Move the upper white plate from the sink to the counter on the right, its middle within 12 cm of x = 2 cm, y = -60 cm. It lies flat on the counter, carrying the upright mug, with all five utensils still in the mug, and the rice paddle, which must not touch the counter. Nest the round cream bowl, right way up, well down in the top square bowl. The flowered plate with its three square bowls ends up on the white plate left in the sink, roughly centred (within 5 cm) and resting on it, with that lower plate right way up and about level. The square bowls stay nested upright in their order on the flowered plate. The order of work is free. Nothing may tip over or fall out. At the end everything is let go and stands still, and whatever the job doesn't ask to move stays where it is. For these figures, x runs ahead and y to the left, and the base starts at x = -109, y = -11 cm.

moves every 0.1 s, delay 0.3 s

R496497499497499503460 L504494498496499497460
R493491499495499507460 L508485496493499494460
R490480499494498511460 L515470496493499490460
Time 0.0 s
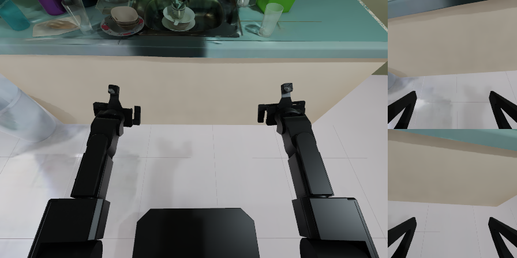C561 R577628350511554583598483499100e581604232 L435630349490554583599517501099e431604232

R488471501493498513466 L518461497491497487467
R487466504493497513482 L521455500492497487483
R486467504493497514494 L522453502493497486495
R486469503493498514500 L519456499492497486500
R485471502493498514500 L519459498491497487500
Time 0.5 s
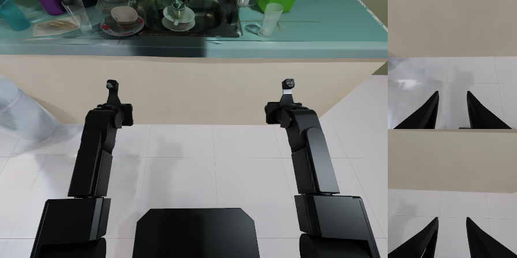C561 R572626346498569572600499504034e581604234 L440627343496573568600503502035e433605233

R483472501493498514500 L520459498491497487500
R484472501492498514500 L521458499491497486500
R484472501492498515500 L520459498490497486500e411457546
R484471502492498514500e507493521 L515461497490500492500
R484473501492498514500e513491521 L496464493489500500500
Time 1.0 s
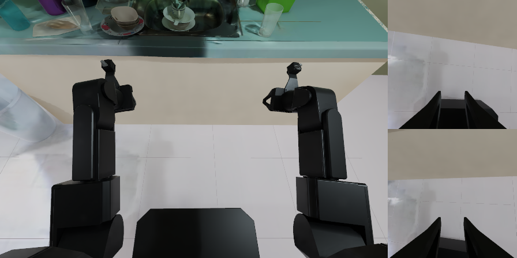C561 R564615344474580554596528506031e580603244 L453610338517587547596474514032e432600247

R486475500492495511500 L506462494491502497500
R488474500491496512500 L530465491489502487500e479454540
R488476499491496512500e550472520 L522468491489501490500e483457534
R492478497491496509500 L506468498493498494500
R489479497490496510500 L506472499494498494500
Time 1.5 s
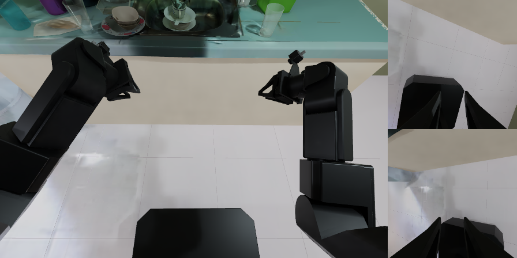C561 R554603343447577537583556501031e585598253 L464595333537590524587457525032e403577267

R483479498492496511500e522479518 L508486497496501496500
R491486499494497506500e518482513 L501492501
R499491499495498504500 L498496501e491487502
R495493499496499504500 L497497500e489485502
R496496500497500503500e512489506 L493494502503500503500
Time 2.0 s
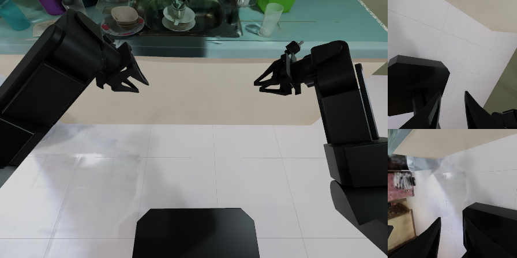C561 R548594341432570522571570495031e599588261 L467586332545588515582453532032e400566276

R495496500497499503500e515486506 L499495501
R501496499496498501500 L502498500
R499493500496499504500 L502499500e492487503
R496495500496499504500e510489506 Le491485503
R498498501498500502500e511489504 L494499502502499502500
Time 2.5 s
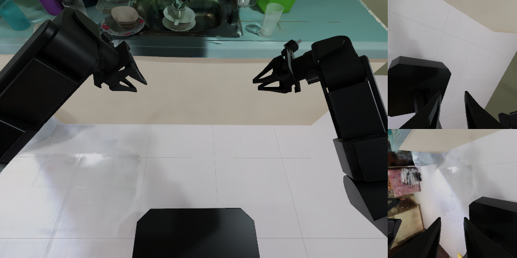C561 R546591341427566515566575491031e604583264 L466586332544589515583454531032e398562277

R505501502 L498502499
R503501501 L501503499
R502501501 L501503498
R501501501 L500503499
L499502499
